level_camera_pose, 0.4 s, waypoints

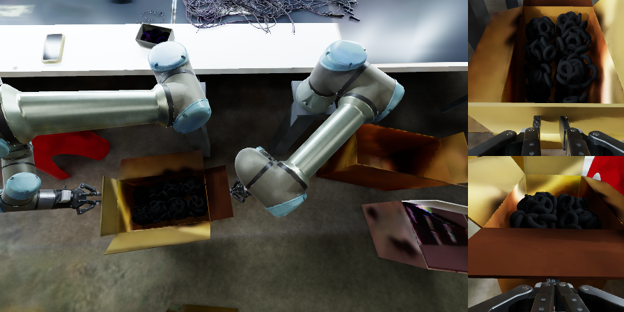R 2 1008 116, -83 53 -14, -17 -1 99, 0. L -578 916 79, 62 78 9, 15 0 -99, 24. Camera 1296, 3 95 30, 100 -3 0
R501752279417553486483499599000 L356729270562578509515500401024

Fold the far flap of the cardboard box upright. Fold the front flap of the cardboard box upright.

R491735277428568488483500599000 L344731283562578509515500401024
